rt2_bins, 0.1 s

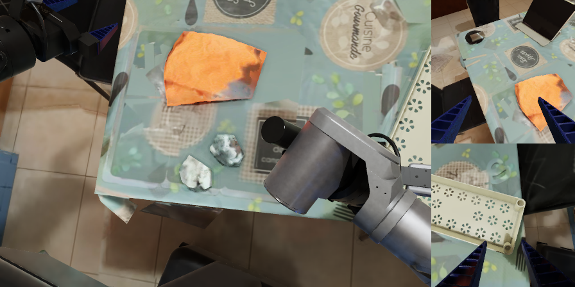R 333 -270 116, 14 -53 -84, -97 -25 0, 56. L 439 330 237, 78 -19 -59, -24 -97 -1, 103. Camera 220 -149 858, 11 26 -96, 37 -90 -20

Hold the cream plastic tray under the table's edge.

0 125 129 123 128 127 114 131 128 128 128 128 128 128 0
